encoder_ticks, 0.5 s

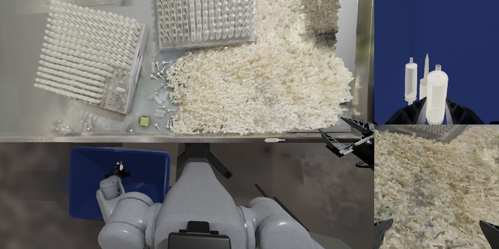R joints -5 40 -4 -99 60 9 62, 258 -497 200, 70 40 -59, 51 -86 2, 82. L joints 158 -83 -136 -114 15 42 -35, -57 516 -115, 1 34 -94, 0 -94 -34, 17. Camera 293 1 713, -5 8 -100, -1 -100 -7
1990,2502,2005,922,2733,2148,2752,82,3850,1100,504,748,2214,2526,1646,17

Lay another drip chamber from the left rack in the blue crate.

1990,2502,2005,922,2733,2148,2752,82,3836,1115,534,779,2231,2547,1652,0
